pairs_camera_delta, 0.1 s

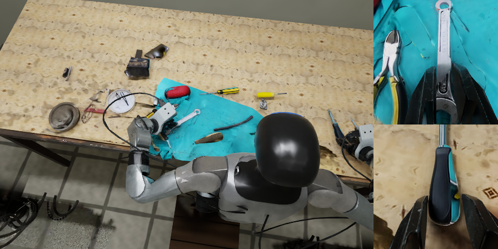R 572 52 890, -12 -38 92, 99 -14 7, 32. L -48 -8 898, 60 -11 79, 57 76 -32, 13. Camera 860, 0 -38 -92

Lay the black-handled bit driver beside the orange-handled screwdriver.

R: position x=+1 y=-1 z=-2 rotation rx=+0.0 ry=+0.3 rz=+0.1 grip=-32 | L: rotation rx=+0.1 ry=+0.0 rz=+0.0 grip=-1
